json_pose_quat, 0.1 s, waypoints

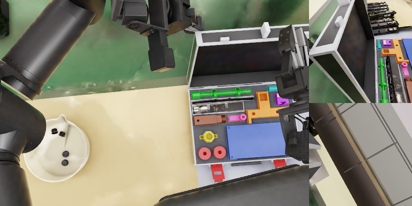R 342 -261 372, 99 -13 -7, -15 -86 -49, 20. L 447 -119 251, -9 -71 -70, 10 69 -72, 0. Camera 190 50 904, 15 -3 -99, -22 -98 0
{"right": {"position": [0.342, -0.261, 0.372], "rotation": [0.132, -0.693, 0.233, -0.669], "gripper": 0.020}, "left": {"position": [0.447, -0.119, 0.251], "rotation": [0.024, -0.065, -0.919, 0.388], "gripper": 0.000}}

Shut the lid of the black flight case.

{"right": {"position": [0.343, -0.261, 0.372], "rotation": [0.133, -0.693, 0.234, -0.669]}, "left": {"position": [0.424, -0.116, 0.255], "rotation": [0.029, -0.070, -0.917, 0.391]}}
